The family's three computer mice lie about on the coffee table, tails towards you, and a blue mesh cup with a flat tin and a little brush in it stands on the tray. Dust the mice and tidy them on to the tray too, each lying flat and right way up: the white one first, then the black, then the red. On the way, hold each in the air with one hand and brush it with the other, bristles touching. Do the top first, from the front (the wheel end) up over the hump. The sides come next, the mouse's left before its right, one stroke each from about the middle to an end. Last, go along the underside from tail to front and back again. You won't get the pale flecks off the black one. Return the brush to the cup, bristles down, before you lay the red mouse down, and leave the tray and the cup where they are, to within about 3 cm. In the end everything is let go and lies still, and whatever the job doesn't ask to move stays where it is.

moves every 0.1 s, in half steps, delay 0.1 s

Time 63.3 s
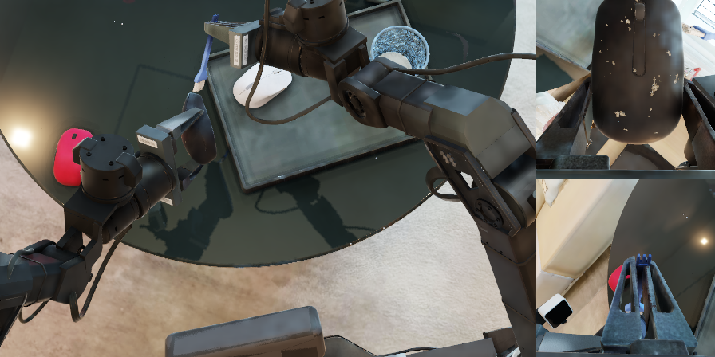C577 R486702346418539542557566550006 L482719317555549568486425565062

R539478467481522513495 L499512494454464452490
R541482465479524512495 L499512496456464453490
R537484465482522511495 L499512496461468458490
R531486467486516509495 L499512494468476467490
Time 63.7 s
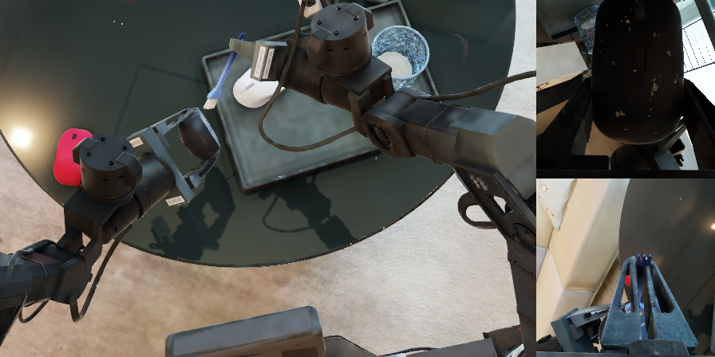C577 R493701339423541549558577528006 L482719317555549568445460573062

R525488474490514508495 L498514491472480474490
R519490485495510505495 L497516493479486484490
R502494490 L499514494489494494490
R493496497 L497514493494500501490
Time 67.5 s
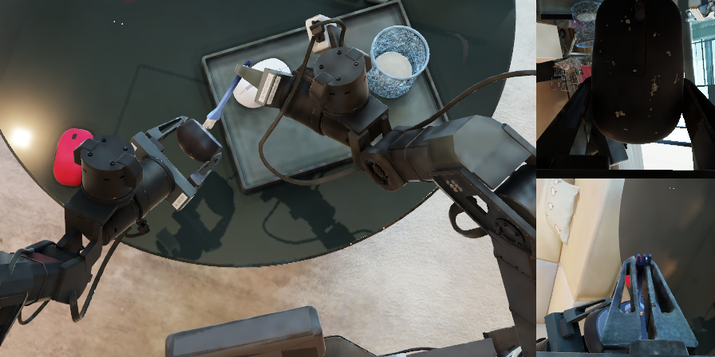C577 R494714337424537553553582519006 L481722315554552566430484570062

R513538507497502493495 L502494502
R513536507497502495495 L502496502
R513540507497502493495 L502496502
R511536506497502493495 L500496502
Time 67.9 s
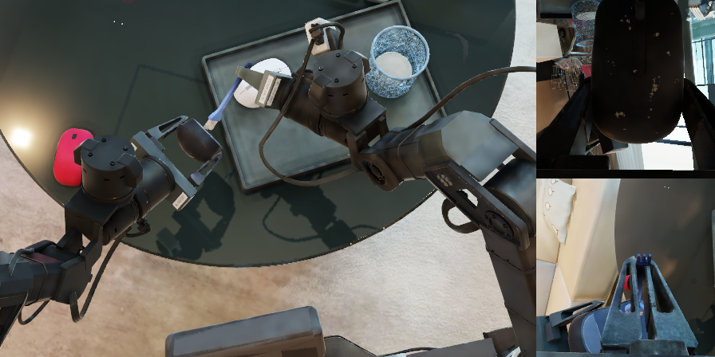C577 R494717337424537553553582519006 L482722315554552566430483570062

R511532506497502495495
R511532506497502495495
R511534506497502493495
R511532506497502493495
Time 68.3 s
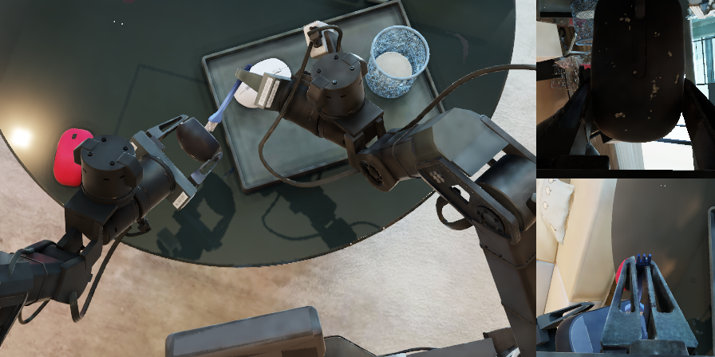C577 R494720338424538553554582519006 L482721316555551566431483570063

R511524506497502495495
R511518506
R513514507
R513514507
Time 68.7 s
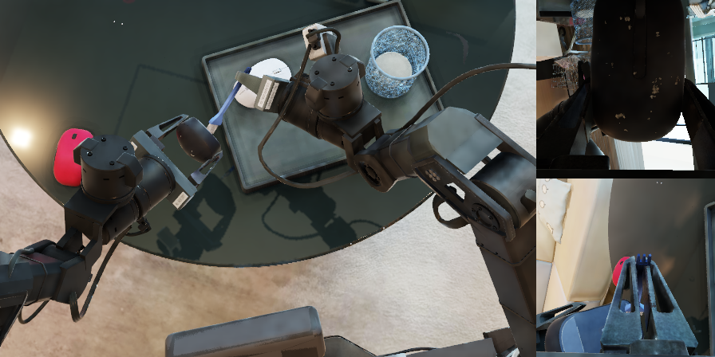C577 R494722338424538552554582518006 L482721316555551566431483570062

R513514507
R513514507
R511512506
R509508506 L498504498
R507502505 L499506496
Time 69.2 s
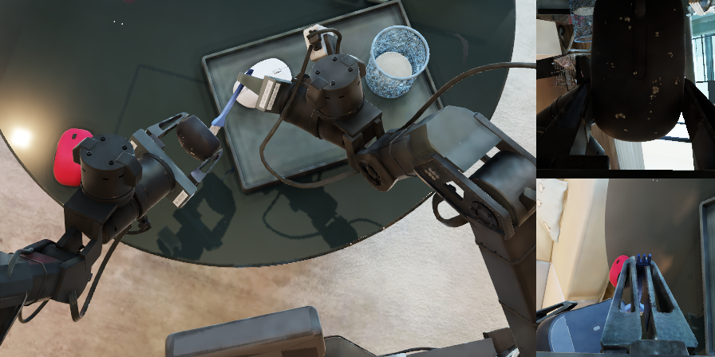C577 R494724338424540552555582517006 L482720316555550567430483570062

R505498505 L499506496
R503498505 L499506496
R503496505 L499506496
R501496504 L498506498
R501498504 L498506498
L498506498
L500504498
L500504498
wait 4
R497502495
R494504491
R494496491
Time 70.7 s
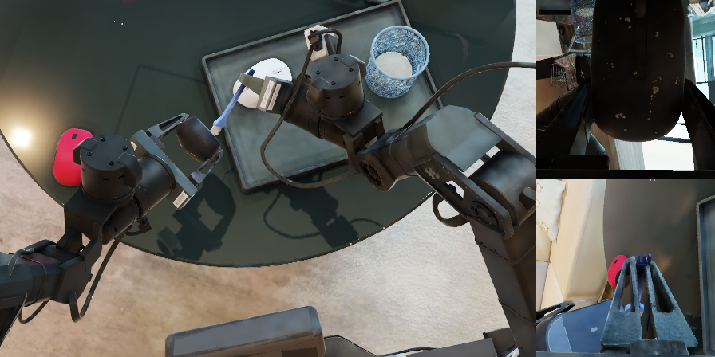C577 R495724338425540552556581517006 L482720316555550567431483570062

R496488491
R496478491
R498472491
R496464491
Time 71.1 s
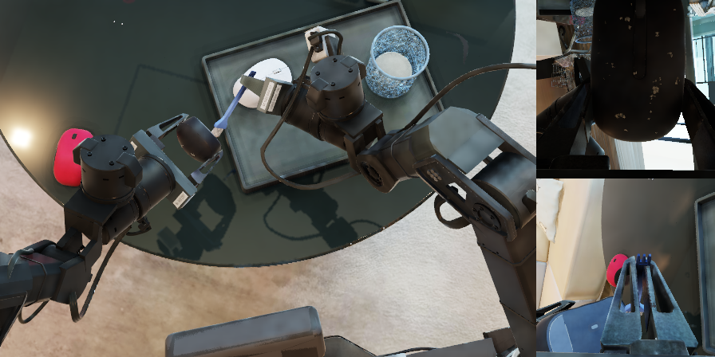C577 R495724337426542552557581516006 L482720316555550567431483570062

R496462489
R496458489
R494454489
R494454489
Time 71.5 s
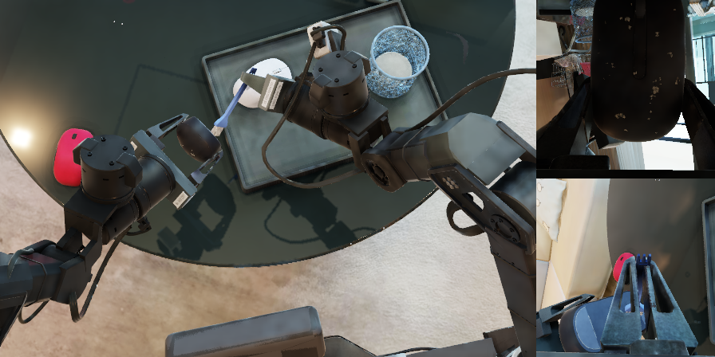C577 R496717336426542552557581516006 L482720316555550567431483570062

R496452487
R496452489
R496452489
R494456489
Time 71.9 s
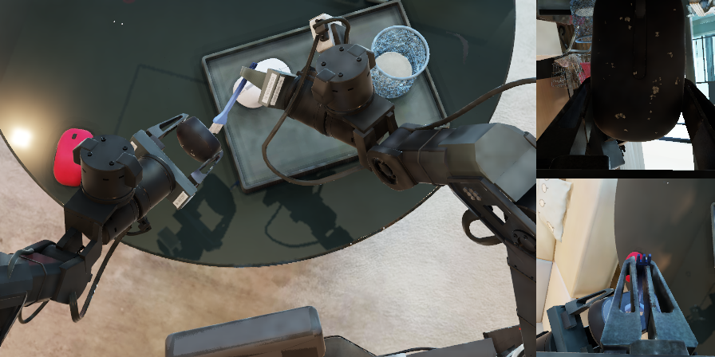C577 R496709334426542552557581516006 L482720316555550567431483570062

R494458487
R504464499
R514468511
R529466530
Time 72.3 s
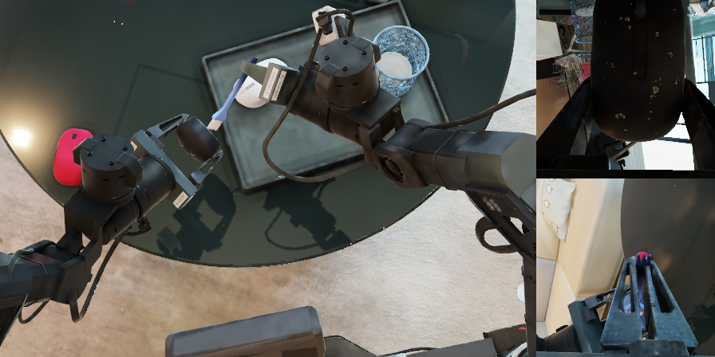C577 R496702333425542552557581517006 L482720316555550567431483570062

R540460547
R526470534
R515462507511492494495 L500500500525520529490
R512452482517480487495 L500500500548542558490
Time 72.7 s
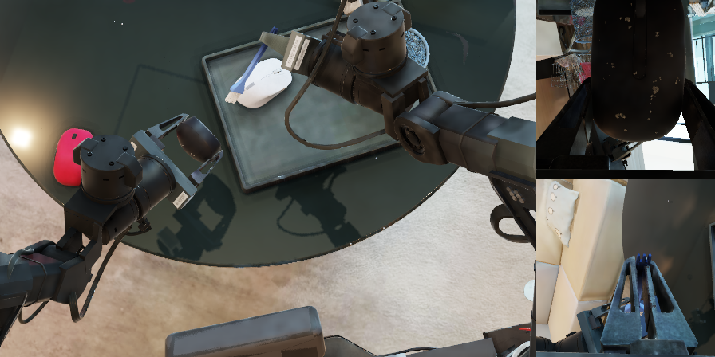C577 R502697340425542552557580518006 L482720316555550567434477571062

R514436478517480487495 L500500500552548565490
R518428483519480487495 L500502500552548565490
R516432483519478487495 L500500500554550566490
R518436483519480487495 L500500500555550564490
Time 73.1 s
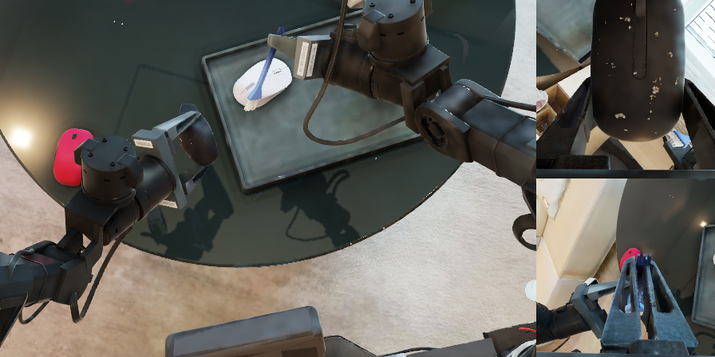C577 R505687335423545545562570537006 L482721316555550567485427567062

R518436481519480487495 L500500502553548563490
R518434481519480487495 L498500502552548565490
R518434483519480485495 L498502500552548565490
R516438483517480487495 L498498502550544559490
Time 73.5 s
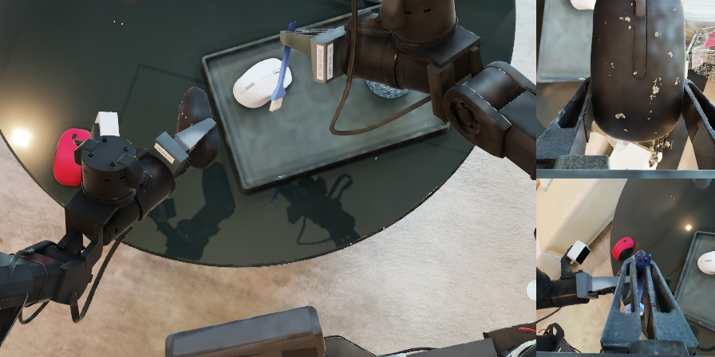C577 R509676331421548539562556555006 L482721316555551566546415527062

R508456489511488494495 L500498502530526534490
R507466493509490496495 L500500502523520527490
R508472489509490494495 L498500502528524534490
R508470491509492494495 L498500502525522529490
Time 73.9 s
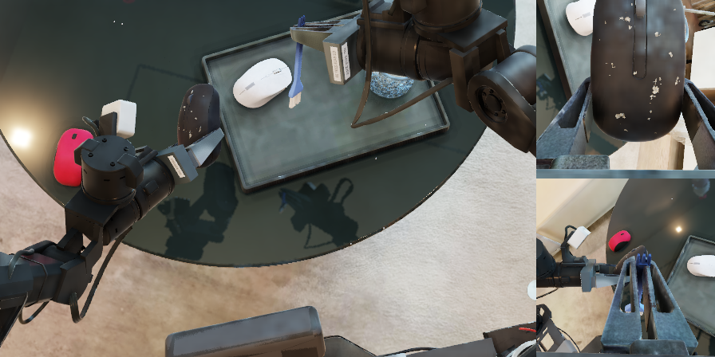C577 R511668329421550535559548565006 L482721316555550566569428497062

R505476493507492495495 L500500502520518524490
R503478494505494497495 L498500502515514519490
R505482495503494496495 L498500502518516522490
R505484495505494497495 L500500502525522529490
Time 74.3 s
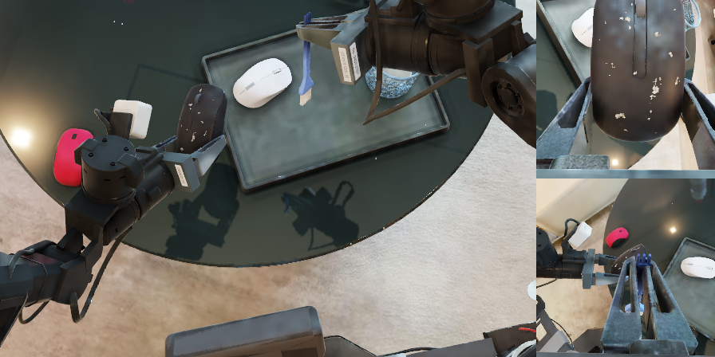C577 R512663327421551534557542571006 L482721316555551566580447474062

R503486496505494497495 L500498502528524532490
R503488496505494497495 L498498502526524532490
R502490498 L498500502517514520490
R500496500 L498500500505504505490
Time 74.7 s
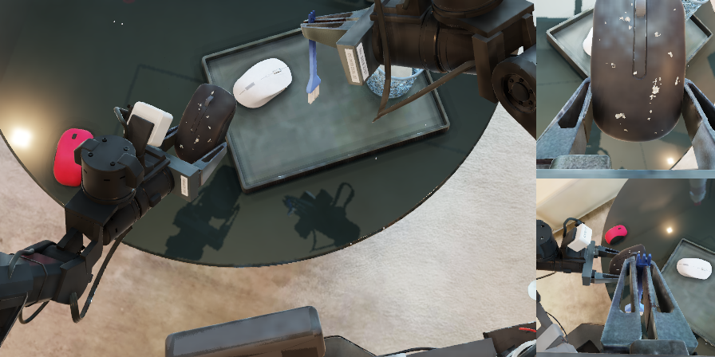C577 R513660326421552532555538574006 L482720316555551566583472452062

L500500502
hold
hold
L517514507497502507490
L538526516495506513490
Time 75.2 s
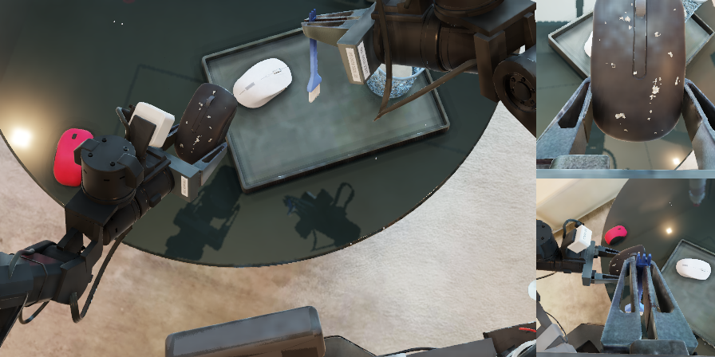C577 R513660326421552532555537575006 L482721316555551566583474451062

L557534523495510515490
L562536526495510515490
L562536528495510517490
L562536526495510517490
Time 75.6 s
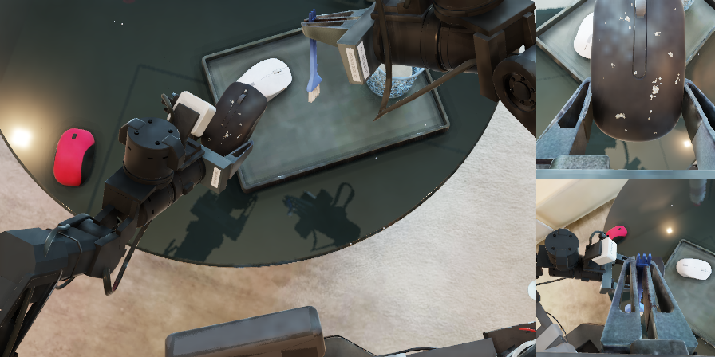C577 R513660326421552532555538575006 L492728320553560560583481447062

L564534529495510515490
L564534529497512516490
L564534529497510518490
L564534527495510517490
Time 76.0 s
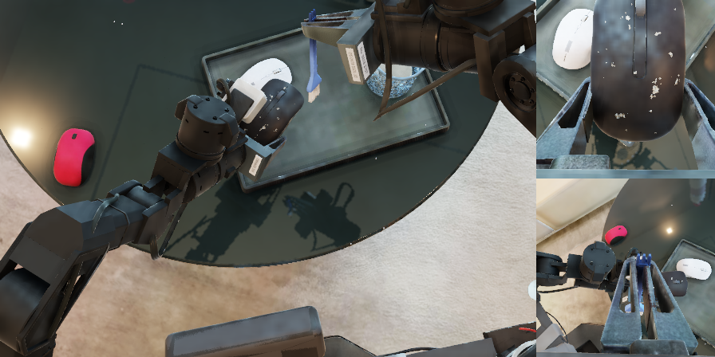C577 R513660326421552532555538575006 L503736325549569554580489441062

L564534527495510515490
L563534531497510516490
L564534529497510518490
L564532529497510518490
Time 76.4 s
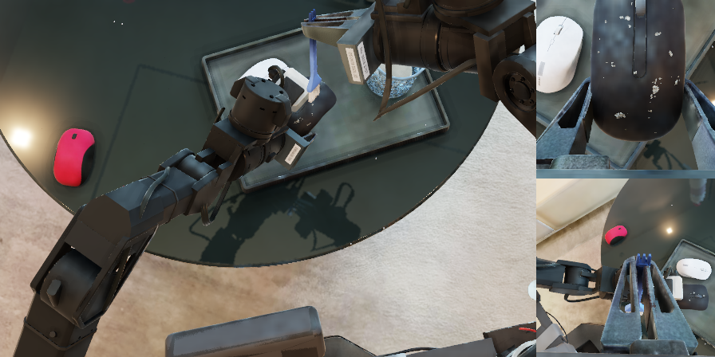C577 R513660326421552532555538575006 L515744329543577547577497436062

L558538528498506508490
L552546526
L541550520
L526534511
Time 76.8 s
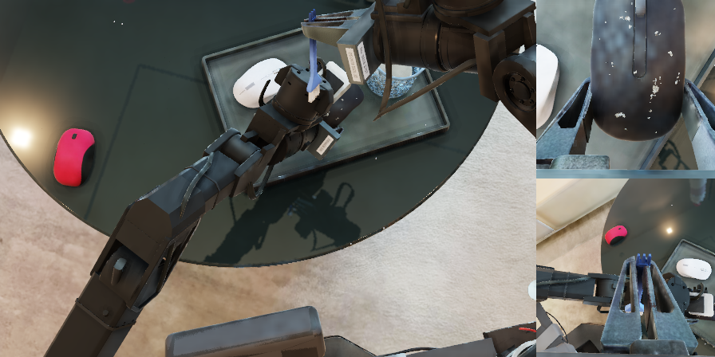C577 R513660326421552532555538575006 L525753334540580545574500433062

L515528505
L507524505
L503526505
L502526502
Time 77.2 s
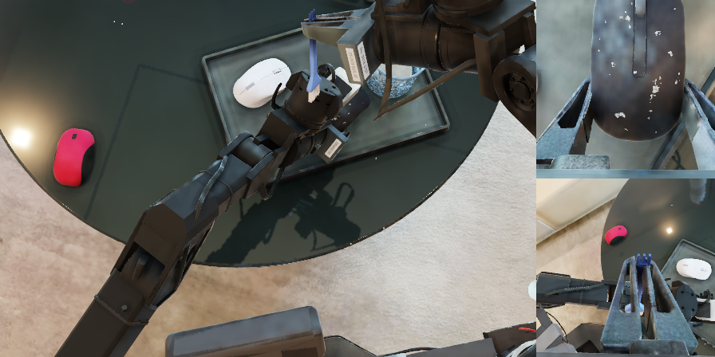C577 R513660326421552532555538575006 L528760335541580544574500433062

L500524502
L499518504
L501514504
L501510504
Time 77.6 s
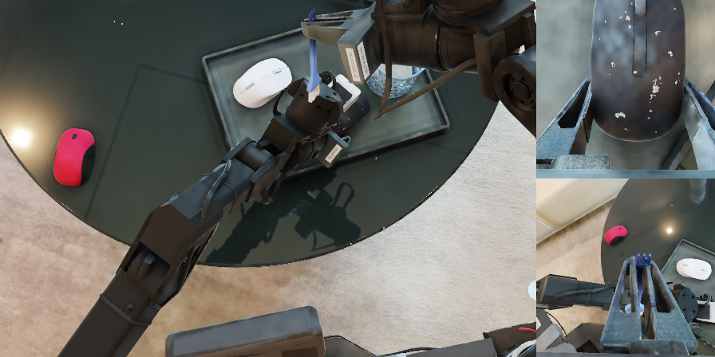C577 R513660326421552532555538575006 L529765334540580544574500433062

L499510504
L499512504
L498510502
L496508501
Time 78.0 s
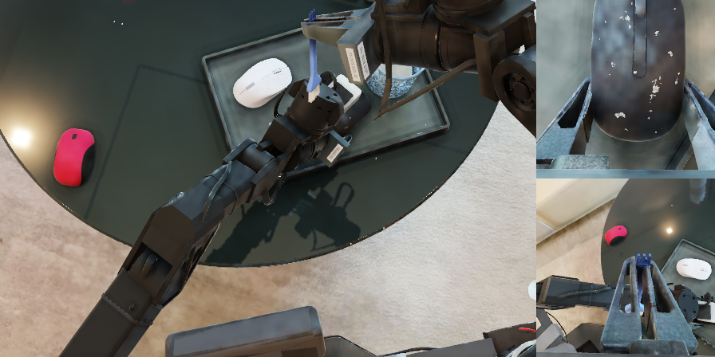C577 R513660326421552532555538575006 L529766335541579545574500433062

L496506499
L494506499
L494506499
L494508499
L496506499
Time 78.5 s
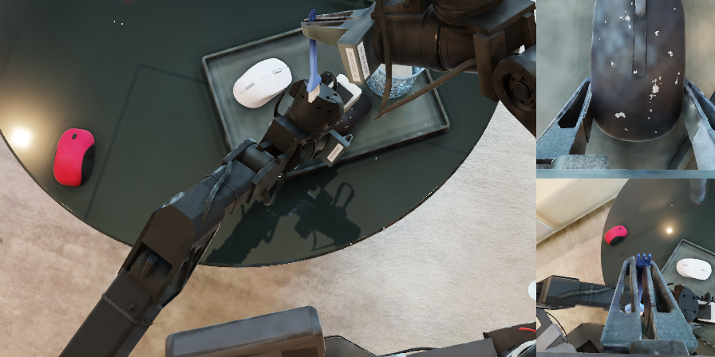C577 R513660326421552532555538575006 L530766335541579545574500433062

L496506501
L496506501
L496506499
L498504500
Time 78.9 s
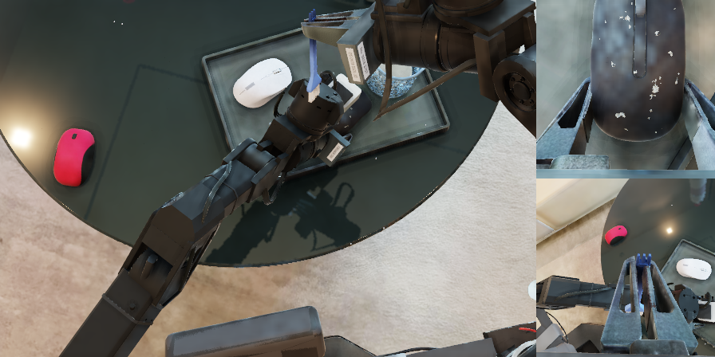C577 R513660326421552532555538575006 L529766335541579545574500433062

L498504500
L498504500
L498504500
L498504500
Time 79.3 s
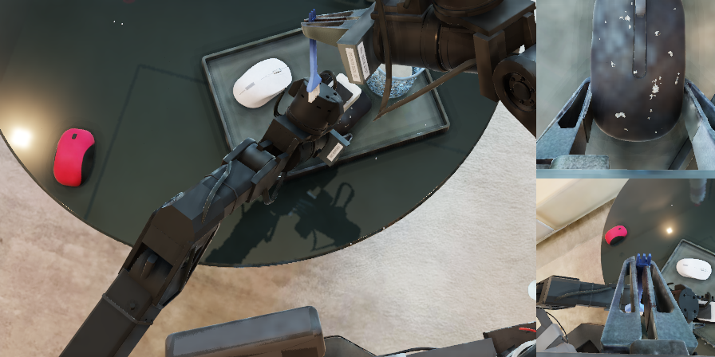C577 R513660326421552532555538575006 L529766335541579545574500433062

L498504500
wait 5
L498502500500500502517
L498502500500500502517
L500502498500500500513
L508490500
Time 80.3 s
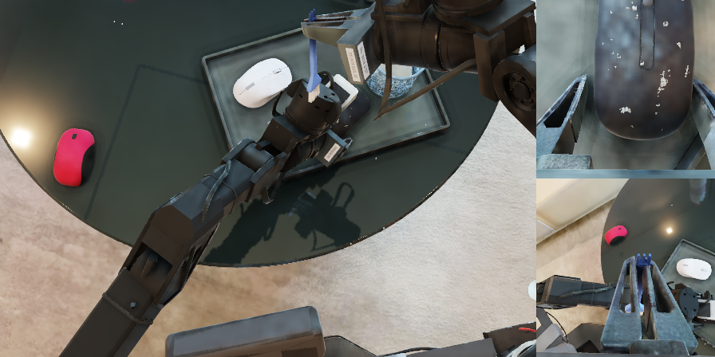C577 R513660326421552532555538575006 L528767336540580545575500434077

L509490498
L507490497
L504492499
L504466501
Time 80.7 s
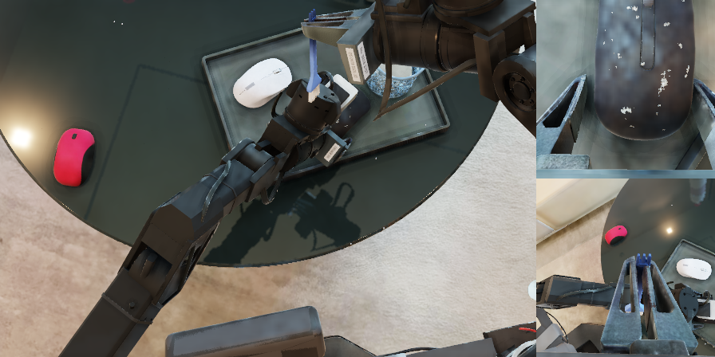C577 R513660326421552532555538575006 L528767335540580545575500434078

L504442501
L491410502
L479384504
L453414499505494497500
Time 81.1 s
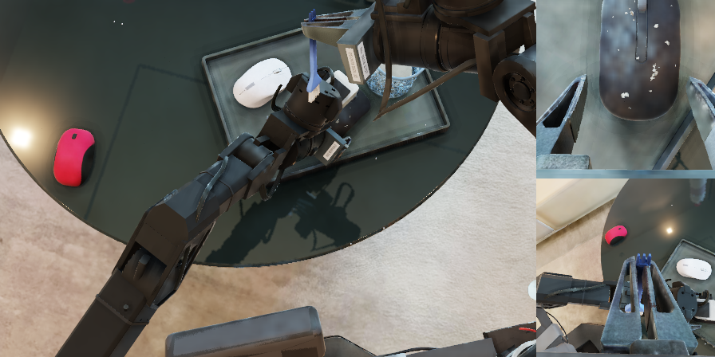C577 R513660326421552532555538575006 L527758334539581543574500433078

L434458495504488499500
L417498488498486502500
L414512483496486501500
L419502486500486500500
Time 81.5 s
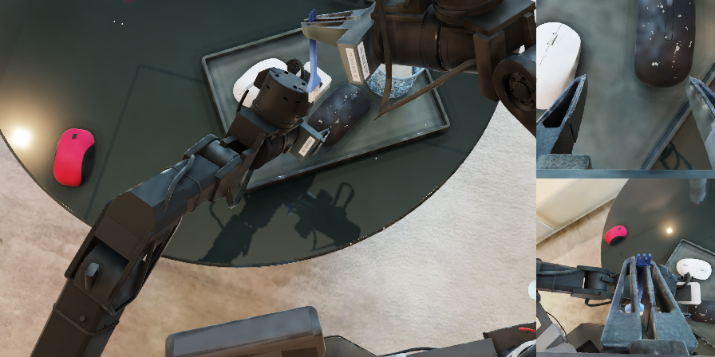C577 R513660326421552532555538575006 L515750333537580547578501438078

L420492491502484498500
L450492496502490498500
L448496494502490500500
L438496494502488498500
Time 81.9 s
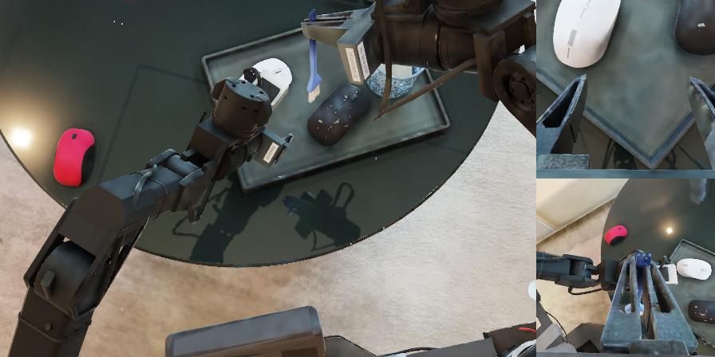C577 R513660326421552532555538575006 L503751331534580550583501444078

L423496489502486498500
L445494497502488498500
L450496494500488498500
L440494492502488498500
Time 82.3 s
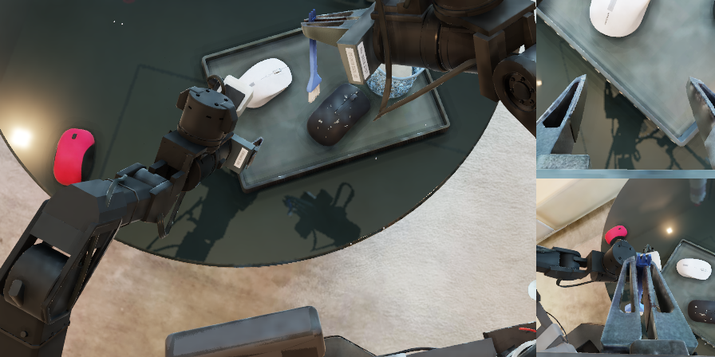C577 R513660326421552532555538575006 L491751329530580553587501450078

L422496491502486498500
L448494496502490498500
L450494494502490498500
L440494492502488498500
